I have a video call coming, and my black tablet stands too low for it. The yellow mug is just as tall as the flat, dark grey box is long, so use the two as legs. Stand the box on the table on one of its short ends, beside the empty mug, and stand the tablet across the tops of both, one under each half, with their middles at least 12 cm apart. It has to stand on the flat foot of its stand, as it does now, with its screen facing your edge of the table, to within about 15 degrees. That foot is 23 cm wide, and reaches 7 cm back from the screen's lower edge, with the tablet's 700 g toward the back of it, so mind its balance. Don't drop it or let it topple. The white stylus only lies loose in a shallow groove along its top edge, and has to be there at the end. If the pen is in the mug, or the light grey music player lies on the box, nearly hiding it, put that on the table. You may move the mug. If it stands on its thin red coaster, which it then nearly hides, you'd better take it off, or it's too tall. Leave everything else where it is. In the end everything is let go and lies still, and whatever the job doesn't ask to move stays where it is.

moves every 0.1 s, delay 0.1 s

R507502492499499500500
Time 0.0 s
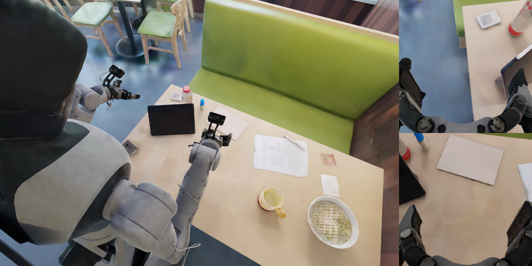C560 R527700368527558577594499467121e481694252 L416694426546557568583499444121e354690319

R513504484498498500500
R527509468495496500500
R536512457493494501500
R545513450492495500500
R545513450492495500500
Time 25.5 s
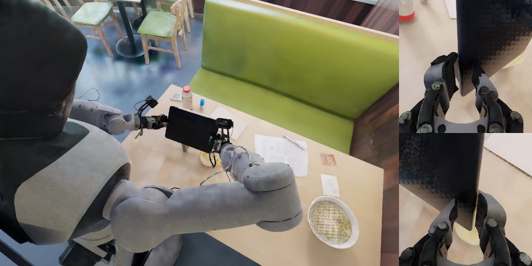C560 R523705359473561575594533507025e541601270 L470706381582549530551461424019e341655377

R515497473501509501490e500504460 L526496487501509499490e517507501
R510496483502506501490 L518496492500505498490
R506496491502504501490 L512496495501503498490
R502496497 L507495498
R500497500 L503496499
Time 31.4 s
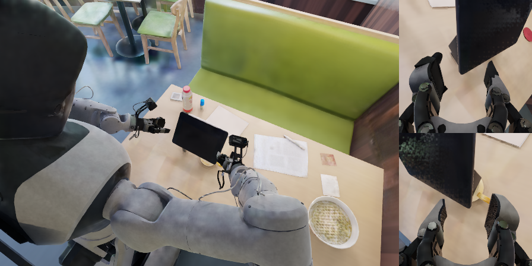C560 R532699339479563574594535497056e536590255 L466701374584551521545458421055e337652377

hold
hold
hold
hold
hold
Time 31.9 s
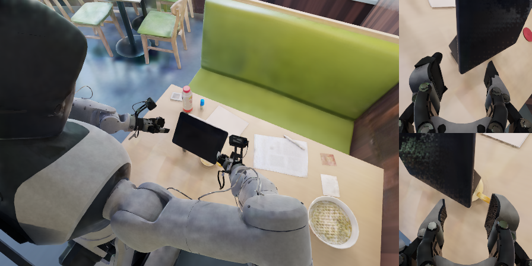C560 R532699339478563574594535497056e536590254 L466701374584550521545458421055e336652377

hold
hold
hold
hold
hold
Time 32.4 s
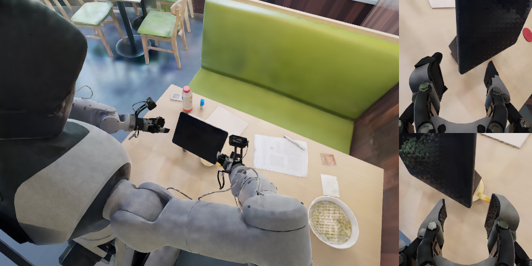C560 R531699339478563575593535497056e536590254 L466701374584550521545458421055e336652377

hold
hold
hold
hold
hold
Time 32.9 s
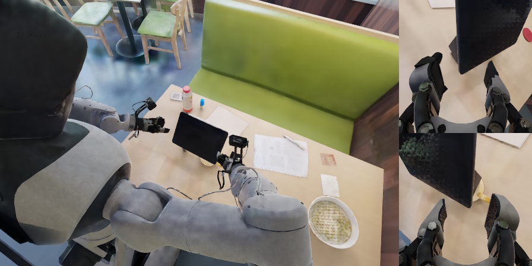C560 R531699339478563575593535497056e536590254 L466701374584550521545458421055e336652377

done
